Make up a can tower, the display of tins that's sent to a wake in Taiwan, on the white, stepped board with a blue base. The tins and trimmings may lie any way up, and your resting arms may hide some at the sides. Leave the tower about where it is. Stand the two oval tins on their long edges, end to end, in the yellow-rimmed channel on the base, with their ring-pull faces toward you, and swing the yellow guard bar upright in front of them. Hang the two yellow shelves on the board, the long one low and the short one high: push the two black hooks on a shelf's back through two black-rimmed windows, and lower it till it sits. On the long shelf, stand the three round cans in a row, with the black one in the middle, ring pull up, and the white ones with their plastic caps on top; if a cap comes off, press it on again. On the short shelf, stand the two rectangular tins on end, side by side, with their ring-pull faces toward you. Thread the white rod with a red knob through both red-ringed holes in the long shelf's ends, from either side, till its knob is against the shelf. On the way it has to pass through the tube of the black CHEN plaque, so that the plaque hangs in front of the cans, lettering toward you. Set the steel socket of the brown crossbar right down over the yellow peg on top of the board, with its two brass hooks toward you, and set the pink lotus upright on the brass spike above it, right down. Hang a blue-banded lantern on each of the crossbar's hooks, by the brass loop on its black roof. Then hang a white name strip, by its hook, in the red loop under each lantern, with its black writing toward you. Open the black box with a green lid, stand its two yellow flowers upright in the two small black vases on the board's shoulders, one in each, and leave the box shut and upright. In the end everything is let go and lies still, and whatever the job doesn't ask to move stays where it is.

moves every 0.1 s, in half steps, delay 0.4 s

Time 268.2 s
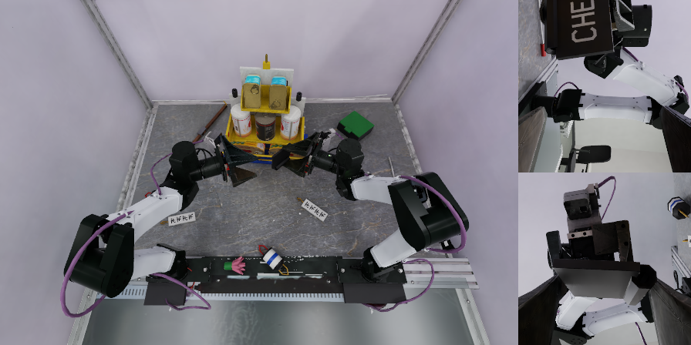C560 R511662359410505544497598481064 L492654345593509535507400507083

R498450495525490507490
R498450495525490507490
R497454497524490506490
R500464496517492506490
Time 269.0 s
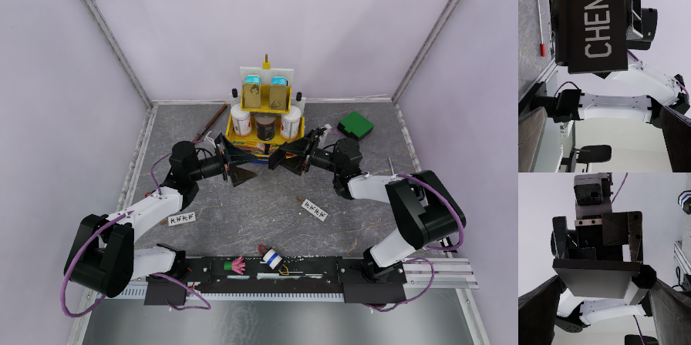C560 R508657357408498539494599490064 L492654345593509535507400506083

R503504503
R503504503
R503506503
R503506503
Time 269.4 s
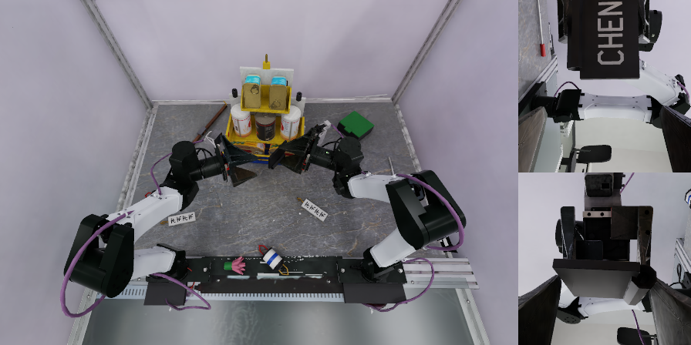C560 R508655356407495536493600495064 L492654345593509535507400506083

R502504501
R502506501
R500504500
R500504500
R500504500 L514496517502492496500
R500504500 L528492535504486495500
R500504500 L546494540504486495500
R500504500 L551496543504488495500
L549496537503490497500
L548496535502492496500
L540496523501496498500
L536498512501502498500
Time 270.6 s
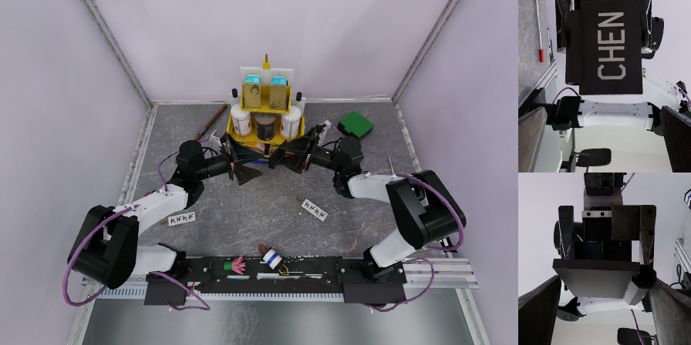C560 R508655357407496536493600494064 L497655347593509536507400506083

L522498505
L509498504
L502496505
L499494506
